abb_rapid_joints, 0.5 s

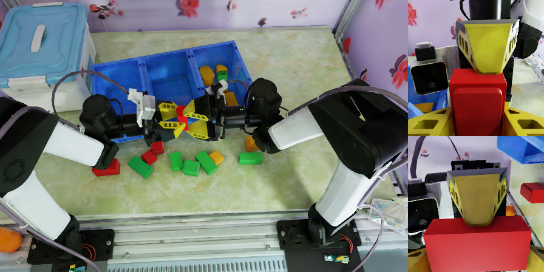R joints 29 102 33 67 -63 89, 251 8 161, -3 100 -1, -1 -1 -100, 63. L joints -24 100 26 77 61 -2, 257 25 160, 9 -100 2, -100 -9 0, 31. Camera -106 -15 707, 50 -2 -87, -5 -100 0
T_ROB_R: MoveAbsJ [29.2,101.8,33.3,66.9,-62.5,88.8], vmax, fine, tool0;
T_ROB_R: g_MoveTo 63.1;
T_ROB_L: MoveAbsJ [-24.4,100.3,26.3,77.5,60.6,-2.5], vmax, fine, tool0;
T_ROB_L: g_MoveTo 31.4;

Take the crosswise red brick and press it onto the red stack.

T_ROB_R: g_MoveTo 83.6;
T_ROB_L: g_MoveTo 0.0;
